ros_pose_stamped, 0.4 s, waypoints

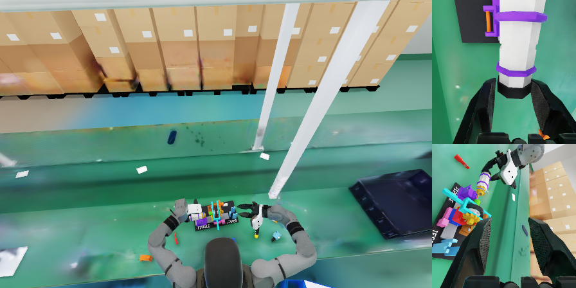R 267 -104 278, 26 92 -31, 49 15 86, 40. L 306 166 129, 0 -6 -100, -99 -12 0, 36. Camera -47 25 1129, 66 -4 -75, -7 -100 -1
right_pose: {position: {x: 0.2674, y: -0.1042, z: 0.2783}, orientation: {x: -0.287, y: -0.755, z: -0.587, w: 0.050}}
right_gripper: {position: 0.0395}
left_pose: {position: {x: 0.3058, y: 0.1656, z: 0.1286}, orientation: {x: 0.747, y: -0.664, z: 0.021, w: 0.021}}
left_gripper: {position: 0.0360}

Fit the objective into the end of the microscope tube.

right_pose: {position: {x: 0.2647, y: -0.1228, z: 0.2730}, orientation: {x: -0.418, y: -0.661, z: -0.614, w: 0.106}}
right_gripper: {position: 0.0401}
left_pose: {position: {x: 0.3092, y: 0.1549, z: 0.1102}, orientation: {x: 0.752, y: -0.659, z: 0.012, w: 0.012}}
left_gripper: {position: 0.0000}
